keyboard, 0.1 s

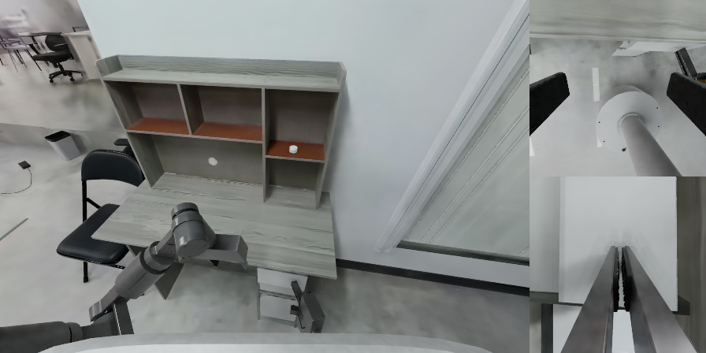R 119 861 383, -27 17 95, 3 -98 19, 2. L -112 666 367, 20 97 17, 97 -17 -17, 94. Base. Camera 1096, 0 63 78, 100 0 0

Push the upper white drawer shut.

R> w2 L> x1
